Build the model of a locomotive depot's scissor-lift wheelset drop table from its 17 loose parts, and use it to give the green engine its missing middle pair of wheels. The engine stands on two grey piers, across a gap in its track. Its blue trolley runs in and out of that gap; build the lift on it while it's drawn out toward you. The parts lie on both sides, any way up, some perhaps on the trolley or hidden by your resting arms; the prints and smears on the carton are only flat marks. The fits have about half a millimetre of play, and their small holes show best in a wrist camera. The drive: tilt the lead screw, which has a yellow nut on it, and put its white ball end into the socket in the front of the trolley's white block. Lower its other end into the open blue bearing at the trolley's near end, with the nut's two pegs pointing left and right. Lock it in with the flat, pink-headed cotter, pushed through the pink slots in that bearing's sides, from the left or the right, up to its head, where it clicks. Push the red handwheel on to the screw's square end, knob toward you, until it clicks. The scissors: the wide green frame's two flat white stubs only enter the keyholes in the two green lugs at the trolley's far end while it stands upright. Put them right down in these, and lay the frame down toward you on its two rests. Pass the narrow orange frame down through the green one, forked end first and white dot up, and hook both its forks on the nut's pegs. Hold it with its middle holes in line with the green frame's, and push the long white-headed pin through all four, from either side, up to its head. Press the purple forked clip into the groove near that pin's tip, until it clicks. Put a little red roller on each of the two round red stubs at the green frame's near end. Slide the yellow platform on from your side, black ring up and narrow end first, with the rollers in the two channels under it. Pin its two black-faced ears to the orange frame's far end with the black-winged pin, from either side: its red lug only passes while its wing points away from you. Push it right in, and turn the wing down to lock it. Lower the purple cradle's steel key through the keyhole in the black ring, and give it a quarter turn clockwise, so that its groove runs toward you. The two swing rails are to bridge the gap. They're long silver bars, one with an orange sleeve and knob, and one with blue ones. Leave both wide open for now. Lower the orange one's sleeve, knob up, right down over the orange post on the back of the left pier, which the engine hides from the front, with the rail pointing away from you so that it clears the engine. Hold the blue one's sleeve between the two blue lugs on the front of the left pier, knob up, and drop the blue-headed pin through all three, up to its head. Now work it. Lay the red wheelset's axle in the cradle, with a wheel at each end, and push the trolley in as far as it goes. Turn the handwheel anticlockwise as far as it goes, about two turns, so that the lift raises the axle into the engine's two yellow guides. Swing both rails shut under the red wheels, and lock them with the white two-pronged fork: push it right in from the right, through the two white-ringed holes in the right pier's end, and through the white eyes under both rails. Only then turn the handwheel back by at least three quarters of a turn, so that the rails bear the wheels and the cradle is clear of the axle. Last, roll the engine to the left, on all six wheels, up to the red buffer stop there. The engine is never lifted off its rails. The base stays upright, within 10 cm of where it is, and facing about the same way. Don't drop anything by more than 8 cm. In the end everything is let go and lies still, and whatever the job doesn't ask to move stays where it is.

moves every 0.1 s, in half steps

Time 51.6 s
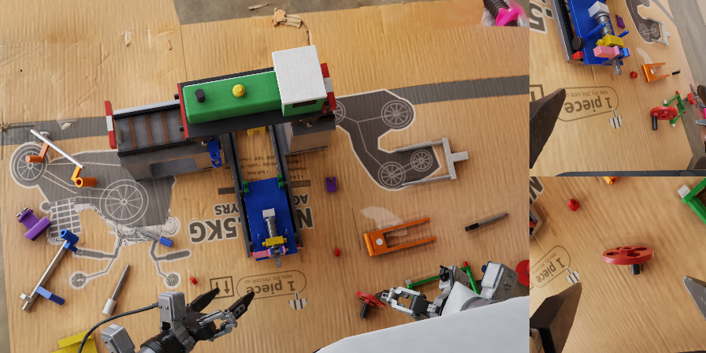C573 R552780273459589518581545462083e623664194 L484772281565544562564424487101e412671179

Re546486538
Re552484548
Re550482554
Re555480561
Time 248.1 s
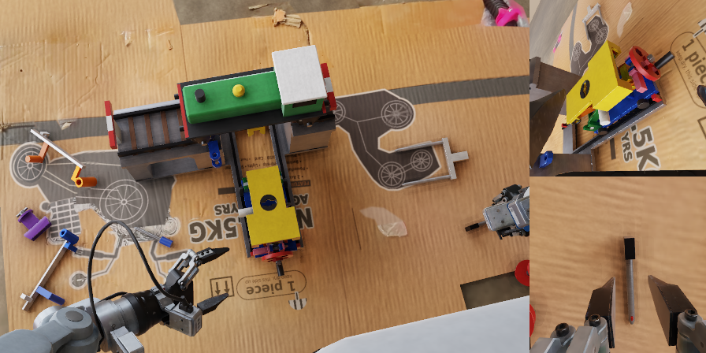C573 R605794314483599502466492594028e635632297 L482769288580544541495573431101e389658223

R503512505499500504500
R497514503499502506500
R501512502
R502512500499500504500
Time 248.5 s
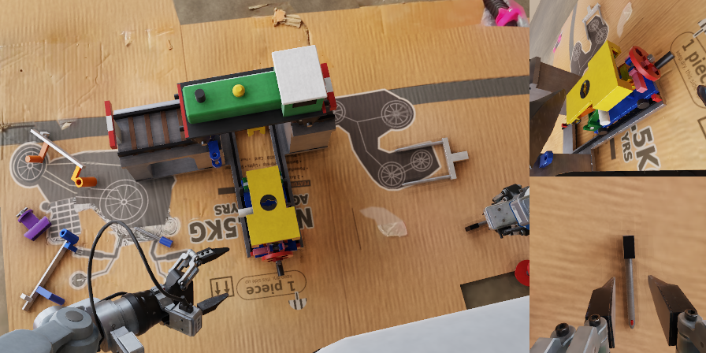C573 R605796314480598501466492594028e634634298 L482769288580544541495573431101e389658223

R498514501
R499512504501500502500
R498512501
R498514500500502502500
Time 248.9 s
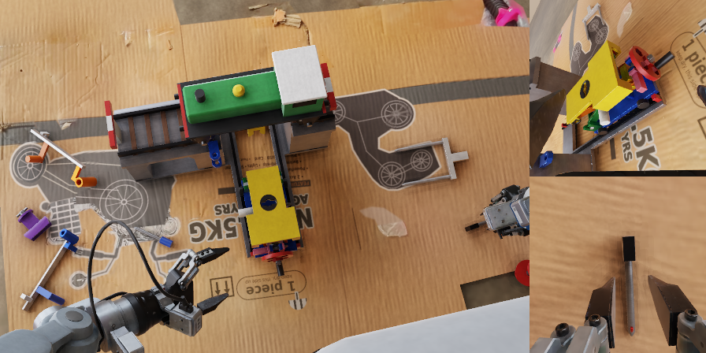C573 R604798315478598501466491594028e633636299 L482769288580544541495573431101e389658223

R498512501
R498512501
R496512501
R496508499
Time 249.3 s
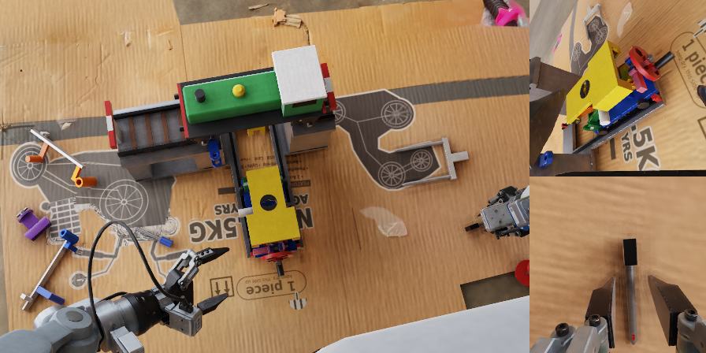C573 R604801315478598501466492594028e632638299 L482769288580544541495573431101e389658223

hold
hold
hold
R498500501500500502471
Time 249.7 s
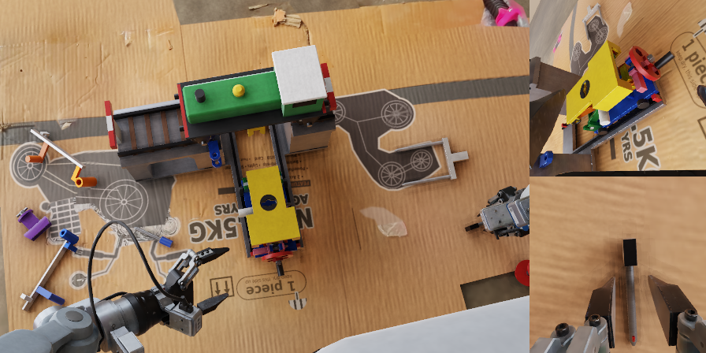C573 R604801315478598501466492594023e632638299 L482769288580544541495573431101e389658223

R500500500500500500471
R502502500500500500482
R500500500500500500494
R500500500500500500494
